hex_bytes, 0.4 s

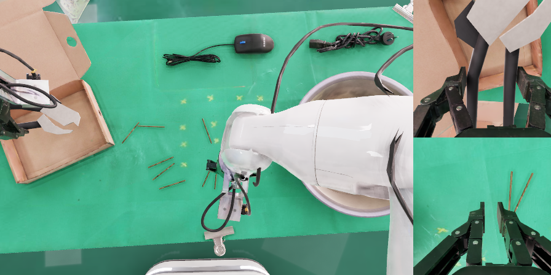R 58 895 56, 0 100 -5, -99 1 12, 16. L -395 776 171, -4 100 2, 14 2 -99, 64. Camera 953, 0 99 16, 100 0 0

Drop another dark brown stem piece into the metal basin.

85E93D9C47DF8007E5D44800800800800800800C4A
